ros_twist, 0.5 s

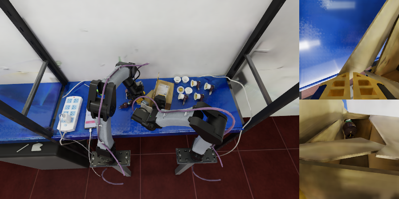R 262 -53 117, 86 -34 -39, 37 -12 92, 84. L 300 53 92, -29 -44 -85, 10 -90 43, 0. Camera -169 11 890, 51 0 -86, -3 -100 -2

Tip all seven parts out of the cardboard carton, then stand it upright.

right_twist: {linear: {x: 0.001, y: -0.001, z: 0.000}, angular: {x: 0.00, y: 0.00, z: 0.00}}
right_gripper: {position: 0.078}
left_twist: {linear: {x: -0.013, y: 0.001, z: -0.058}, angular: {x: 0.00, y: 0.00, z: 0.00}}
left_gripper: {position: 0.000}
